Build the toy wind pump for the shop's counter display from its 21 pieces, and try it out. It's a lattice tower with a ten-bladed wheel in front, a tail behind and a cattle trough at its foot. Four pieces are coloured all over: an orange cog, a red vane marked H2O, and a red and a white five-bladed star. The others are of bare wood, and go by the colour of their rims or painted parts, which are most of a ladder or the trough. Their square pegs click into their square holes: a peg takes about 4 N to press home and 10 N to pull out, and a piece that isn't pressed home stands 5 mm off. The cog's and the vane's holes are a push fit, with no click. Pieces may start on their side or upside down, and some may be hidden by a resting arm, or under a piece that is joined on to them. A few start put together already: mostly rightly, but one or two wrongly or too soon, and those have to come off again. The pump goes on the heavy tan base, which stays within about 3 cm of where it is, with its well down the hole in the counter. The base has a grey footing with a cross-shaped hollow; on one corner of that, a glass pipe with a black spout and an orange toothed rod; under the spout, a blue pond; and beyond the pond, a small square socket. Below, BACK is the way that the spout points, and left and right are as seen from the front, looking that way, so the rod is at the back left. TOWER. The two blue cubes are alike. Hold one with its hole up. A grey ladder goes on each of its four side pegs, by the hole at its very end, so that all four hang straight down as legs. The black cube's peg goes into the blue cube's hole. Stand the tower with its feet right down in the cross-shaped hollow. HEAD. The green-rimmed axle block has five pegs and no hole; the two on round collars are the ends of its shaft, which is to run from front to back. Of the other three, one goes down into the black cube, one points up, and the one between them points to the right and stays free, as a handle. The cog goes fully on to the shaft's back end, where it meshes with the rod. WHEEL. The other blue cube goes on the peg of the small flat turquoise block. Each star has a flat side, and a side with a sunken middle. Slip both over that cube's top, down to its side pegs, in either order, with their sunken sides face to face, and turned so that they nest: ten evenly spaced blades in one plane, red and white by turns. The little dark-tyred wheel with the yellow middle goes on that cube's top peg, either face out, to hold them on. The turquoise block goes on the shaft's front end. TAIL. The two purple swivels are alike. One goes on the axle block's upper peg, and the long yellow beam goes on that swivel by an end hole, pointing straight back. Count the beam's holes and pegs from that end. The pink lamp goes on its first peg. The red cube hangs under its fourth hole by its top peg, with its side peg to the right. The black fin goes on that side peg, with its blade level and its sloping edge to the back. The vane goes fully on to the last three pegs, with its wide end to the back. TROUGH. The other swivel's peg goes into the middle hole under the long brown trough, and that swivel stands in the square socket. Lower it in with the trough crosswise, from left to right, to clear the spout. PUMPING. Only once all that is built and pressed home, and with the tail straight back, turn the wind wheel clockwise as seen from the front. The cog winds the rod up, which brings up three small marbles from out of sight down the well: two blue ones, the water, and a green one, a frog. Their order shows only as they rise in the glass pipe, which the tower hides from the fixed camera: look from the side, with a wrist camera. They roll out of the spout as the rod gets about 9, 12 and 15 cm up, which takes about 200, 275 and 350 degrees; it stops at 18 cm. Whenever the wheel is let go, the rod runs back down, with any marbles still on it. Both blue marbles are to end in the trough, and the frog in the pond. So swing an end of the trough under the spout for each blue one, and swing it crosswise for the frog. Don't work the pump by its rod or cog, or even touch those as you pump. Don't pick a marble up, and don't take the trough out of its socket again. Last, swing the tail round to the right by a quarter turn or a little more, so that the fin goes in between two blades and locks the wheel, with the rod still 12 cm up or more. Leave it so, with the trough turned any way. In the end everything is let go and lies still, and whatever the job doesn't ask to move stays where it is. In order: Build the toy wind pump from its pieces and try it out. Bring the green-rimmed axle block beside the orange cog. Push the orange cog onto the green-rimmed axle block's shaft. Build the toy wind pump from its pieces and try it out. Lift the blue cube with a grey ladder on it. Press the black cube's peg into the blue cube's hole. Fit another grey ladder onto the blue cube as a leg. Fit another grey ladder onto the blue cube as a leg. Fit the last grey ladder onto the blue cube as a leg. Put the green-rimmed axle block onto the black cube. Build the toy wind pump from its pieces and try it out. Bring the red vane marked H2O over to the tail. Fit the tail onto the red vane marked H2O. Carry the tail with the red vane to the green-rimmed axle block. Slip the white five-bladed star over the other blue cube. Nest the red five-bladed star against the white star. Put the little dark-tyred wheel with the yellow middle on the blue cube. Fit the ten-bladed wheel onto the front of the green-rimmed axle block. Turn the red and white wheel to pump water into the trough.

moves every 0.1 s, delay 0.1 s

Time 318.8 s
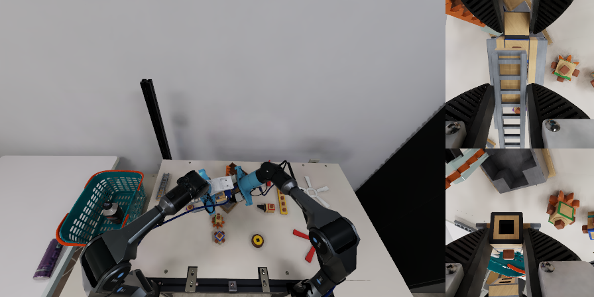C546 R513680355442580517525538411031 L497667346522590539533530411031

R499496505503500500490
R499496505503500500490
R499495505503500500490
R499496505503500500490
R499496505503500500490
R499496505503500500490
R499496505503500500490
R499496505503500500490
R499496504
R499497503
R499498502
